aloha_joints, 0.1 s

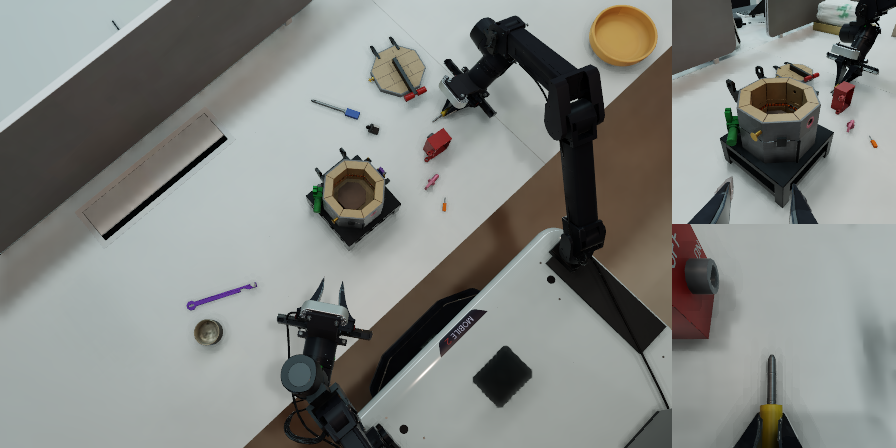R joints -21 136 107 -71 -43 -109, 429 -351 13, 9 68 -73, 99 -14 0, 11. L joints -5 54 32 6 48 15, 291 154 223, 58 -79 -20, -81 -59 -2, 33. Camera 204 200 1200, 17 -13 -98, -69 -73 -2
[-0.082, 0.940, 0.562, 0.104, 0.836, 0.269, 0.38, -0.374, 2.375, 1.867, -1.246, -0.745, -1.903, 0.12]

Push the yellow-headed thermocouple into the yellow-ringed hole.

[-0.082, 0.940, 0.562, 0.104, 0.836, 0.269, 0.38, -0.373, 2.372, 1.871, -1.253, -0.747, -1.904, 0.00]
